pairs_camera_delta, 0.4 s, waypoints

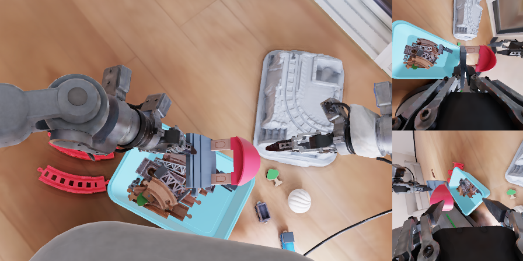R 168 38 916, -78 15 60, 62 6 79, 91. L -11 42 884, 56 26 79, 83 -9 -55, 11. Camera 1203, 0 -25 -97

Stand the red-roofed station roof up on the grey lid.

R: position x=-25 y=-17 z=-9 rotation rx=+2.7 ry=+0.5 rz=+3.2 grip=+1 | L: position x=-6 y=-5 z=+38 rotation rx=-3.7 ry=+2.2 rz=-7.4 grip=-11
